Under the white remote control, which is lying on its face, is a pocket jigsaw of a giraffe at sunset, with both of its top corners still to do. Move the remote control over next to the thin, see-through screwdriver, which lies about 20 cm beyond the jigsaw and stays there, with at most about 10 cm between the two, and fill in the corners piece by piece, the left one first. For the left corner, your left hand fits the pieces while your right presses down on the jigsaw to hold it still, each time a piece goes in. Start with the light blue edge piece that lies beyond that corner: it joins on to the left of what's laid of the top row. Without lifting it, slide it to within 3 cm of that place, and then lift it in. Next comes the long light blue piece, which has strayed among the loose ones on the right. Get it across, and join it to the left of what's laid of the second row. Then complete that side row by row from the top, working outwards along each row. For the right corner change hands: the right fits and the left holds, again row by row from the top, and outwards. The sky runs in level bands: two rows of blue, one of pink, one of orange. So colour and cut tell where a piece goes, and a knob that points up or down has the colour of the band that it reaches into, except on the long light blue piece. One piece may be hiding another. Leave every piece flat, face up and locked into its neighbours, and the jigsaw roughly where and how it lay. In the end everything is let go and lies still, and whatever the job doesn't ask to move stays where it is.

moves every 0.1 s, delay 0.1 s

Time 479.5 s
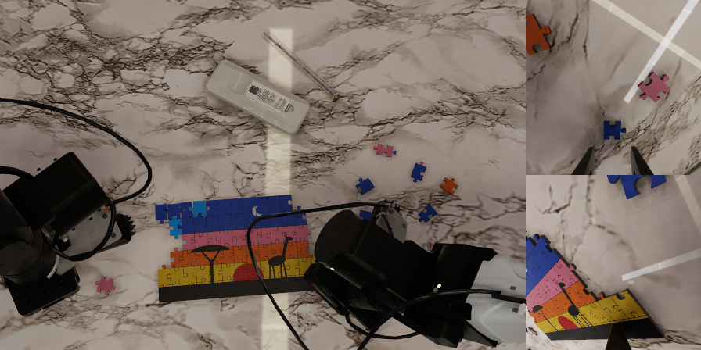C572 R520711293456588520569547445000 L444709291499600499545500411029

R510506503500503495500 L507505502499502497500
R510507503500503495500 L506505501498501497500
R510506503500503495500 L506505501498501497500
R510506503500503495500 L505505500
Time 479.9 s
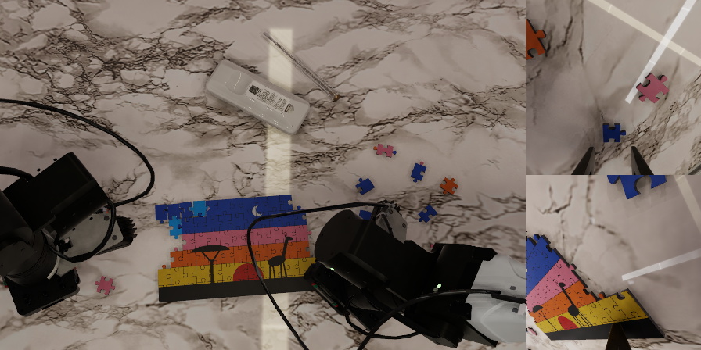C572 R520711293456588520569547445000 L444709291500600498543498410029

R510507503500503495500 L503503500
R510506503500503495500 L502501500
R510506503500503495500
R510507503500503495500
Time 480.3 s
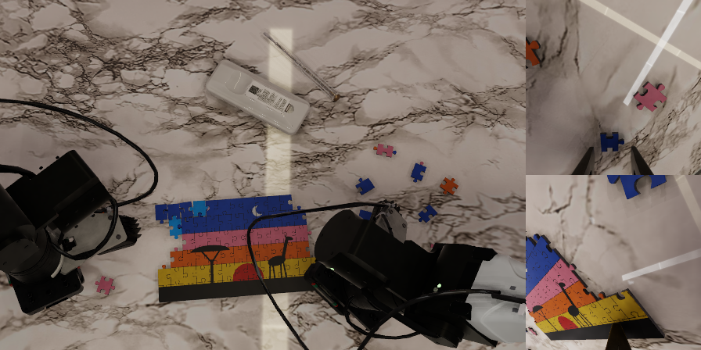C572 R520711293456588520569547445000 L446710292502600497543497410029

R510507503500503495500
R510506503500503495500
R510507503500503495500
R510506503500503495500 L499502500
R510506503500503495500 L499505500
R510506503500503495500 L499507500
R510506503500503495500 L499508500
R510506503500503495500 L500506500
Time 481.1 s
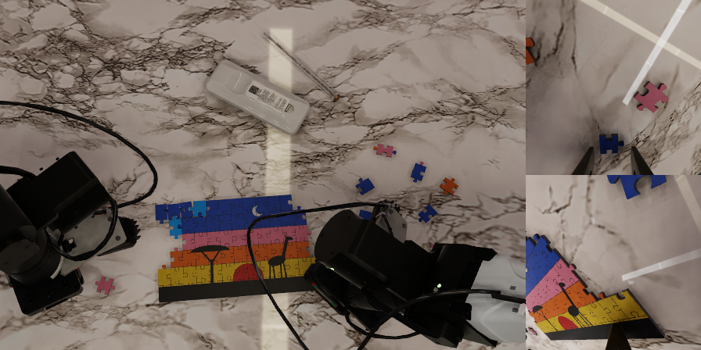C572 R520711293456588520569547445000 L445712291501600496543496410029

R510506503500503495500 L501505501
R510506503500503495500 L501503501
R510506503500503495500 L500502501
R510506503500503495500
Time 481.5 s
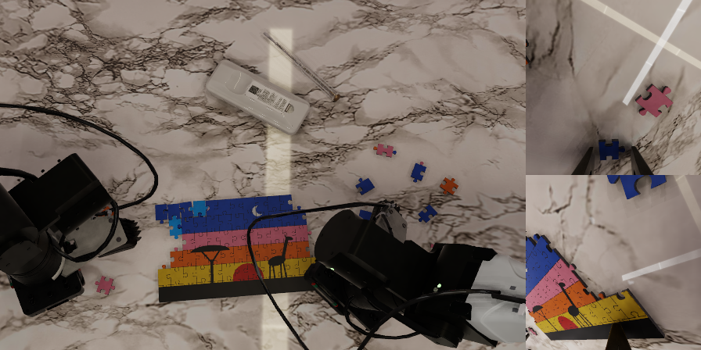C572 R520711293456588520569547445000 L445713291502600497543496410029

R510506503500503495500
R510506503500503495500
R510506503500503495500
R510506503500503495500
R510506503500503495500
R510506503500503495500
R510507503500503495500
R510506503500503495500
R510506503500503495500
R510506503500503495500
R510506503500503495500 L500500500500500501495
R510506503500503495500 L500499500500500501495
R510506503500503495500 L500499500500500501495
R510506503500503495500 L500499499500500500495
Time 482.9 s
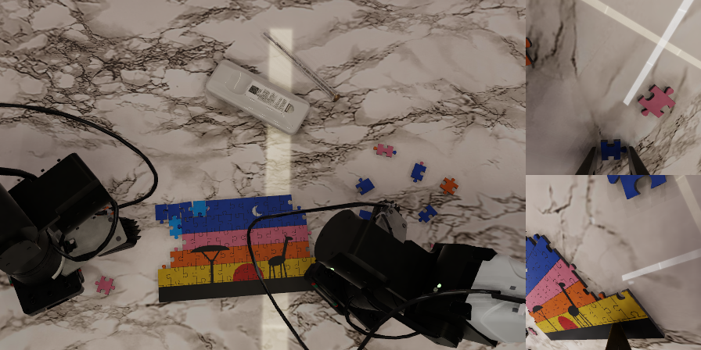C572 R520711293456588520569547445000 L445713292501600497543497410024

R510506503500503495500 L500496499500500500495
R510506503500503495500 L500493498499500500495
R510507503500503495500 L501493498499500500495
R510506503500503495500 L502493499500500500495
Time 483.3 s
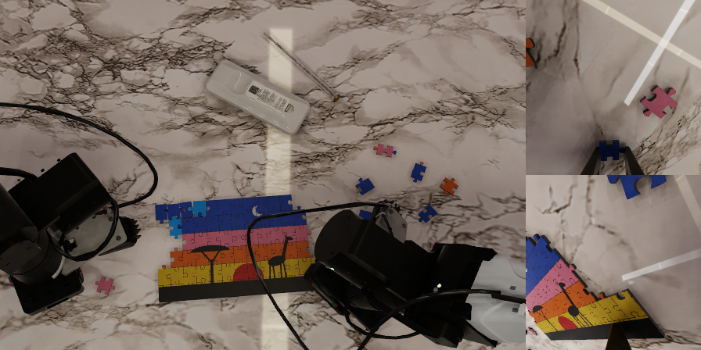C572 R520711293456588520569547445000 L445713292501600498543498410018

R510506503500503495500 L502493499500500500495
R510506503500503495500 L502493499500500500495
R510506503500503495500 L502482499500500500508
R510506503500503495500 L502471499
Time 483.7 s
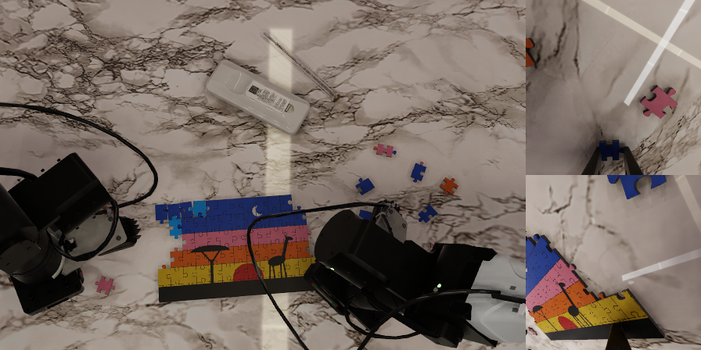C572 R520711293456588520569547445000 L445713292501600498543497410018

R510506503500503495500 L507463503500495499500
R510506503500503495500 L514457509501490498500
R510506503500503495500 L522465514501482498500
R510506503500503495500 L526475515500476499500
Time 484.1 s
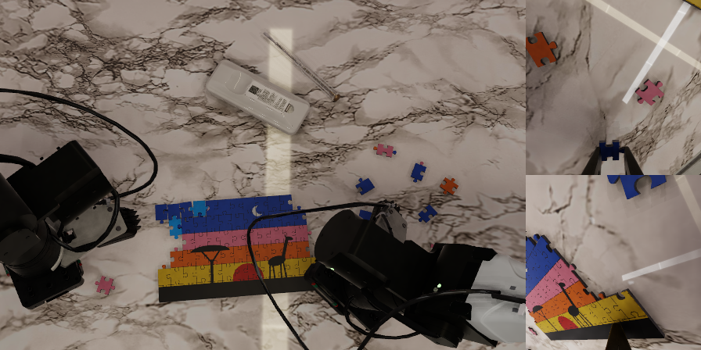C572 R520711293456588520569547445000 L448704294502600498548498412018

R510506503500503495500 L529486515499472500500
R510506503500503495500 L531492514498470500500
R510506503500503495500 L534492514499469499500
R510506503500503495500 L536490515500468499500
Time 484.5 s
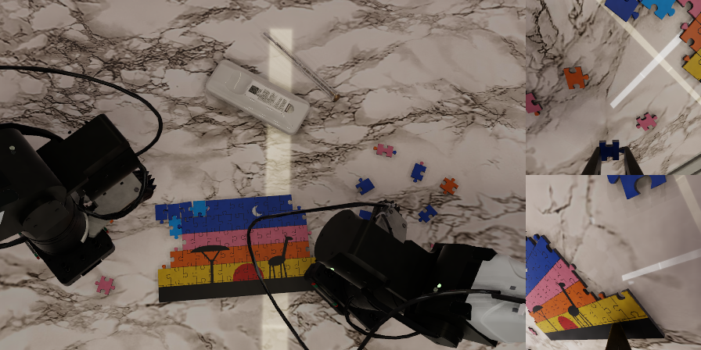C572 R520711293456588520569547445000 L455703299501600497569498428018

R510506503500503495500 L538490516501468498500
R510506503500503495500 L538490515501468499500
R510506503500503495500 L537491515500467499500
R510506503500503495500 L537491514500467499500
